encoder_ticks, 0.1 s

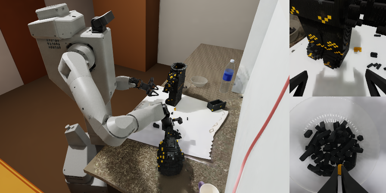R joints -60 -47 93 102 -122 -22 -59, 543 -145 51, 33 1 -94, 4 -100 0, 6. L joints -32 3 4 -126 4 26 -1, 441 253 122, 92 2 -38, 2 -100 -2, 89. Camera 450 -1053 964, -7 82 -56, 100 9 0
1371,1516,3101,3210,661,1798,1376,6,1685,2087,2091,619,2091,2347,2042,89

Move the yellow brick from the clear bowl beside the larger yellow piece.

1369,1514,3096,3215,658,1799,1379,0,1685,2088,2095,619,2094,2348,2044,89
